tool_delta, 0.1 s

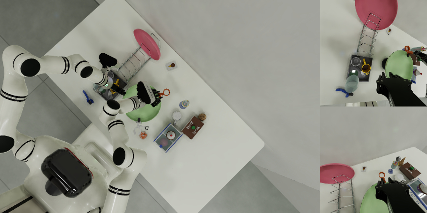R 7 1184 139, 56 78 27, 42 1 -91, 24. L -174 1202 158, 32 93 -17, 81 -36 -46, 22. Camera 1354, 1 100 7, 100 -1 0

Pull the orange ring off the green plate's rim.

R494497501497502501501 L501504503500500495499
